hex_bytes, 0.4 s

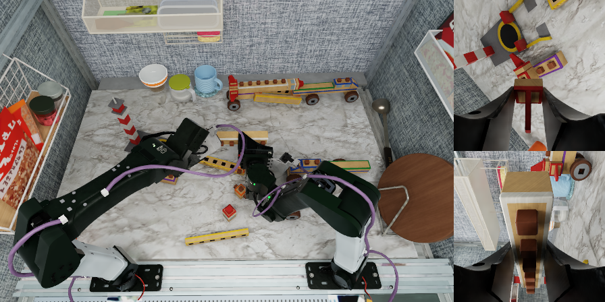R 36 706 494, 4 -2 100, 2 100 2, 32. L -168 695 416, -5 78 62, 52 56 -65, 31. Camera 859, -2 84 54, 100 2 0

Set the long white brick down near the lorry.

800800800800800800FFF71F7808815FC746AEBFFF
